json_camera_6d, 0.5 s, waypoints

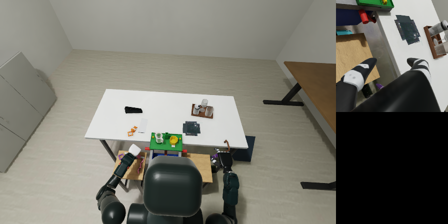R 310 280 1041, -39 -16 91, 41 -91 1, 48, tips 10 64 189, 26 128 188, 7 87 132, -14 98 127, -34 112 121. L -254 358 1267, 3 55 83, 24 -81 53, 43, tips 9 94 187, 0 142 196, 15 94 146, 37 102 140, 57 114 132. Camera 1134, 2 -62 -78
{"right": {"position": [0.310, 0.280, 1.041], "rotation": [-0.822, -0.381, -0.424, 0.414, -0.910, 0.014], "gripper": 0.048, "thumb": [0.010, 0.064, 0.189], "index": [0.026, 0.128, 0.188], "middle": [0.007, 0.087, 0.132], "ring": [-0.014, 0.098, 0.127], "little": [-0.034, 0.112, 0.121]}, "left": {"position": [-0.254, 0.358, 1.267], "rotation": [-0.972, -0.181, 0.153, 0.235, -0.814, 0.531], "gripper": 0.043, "thumb": [0.009, 0.094, 0.187], "index": [0.000, 0.142, 0.196], "middle": [0.015, 0.094, 0.146], "ring": [0.037, 0.102, 0.140], "little": [0.057, 0.114, 0.132]}}

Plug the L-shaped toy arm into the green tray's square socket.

{"right": {"position": [0.370, 0.307, 1.034], "rotation": [-0.851, -0.399, -0.340, 0.436, -0.899, -0.037], "gripper": 0.054, "thumb": [0.010, 0.064, 0.189], "index": [0.026, 0.128, 0.188], "middle": [0.007, 0.087, 0.132], "ring": [-0.014, 0.098, 0.127], "little": [-0.034, 0.112, 0.121]}, "left": {"position": [-0.248, 0.360, 1.282], "rotation": [-0.968, -0.214, 0.128, 0.249, -0.785, 0.568], "gripper": 0.040, "thumb": [0.009, 0.094, 0.187], "index": [0.000, 0.142, 0.196], "middle": [0.015, 0.094, 0.146], "ring": [0.037, 0.102, 0.140], "little": [0.057, 0.114, 0.132]}}
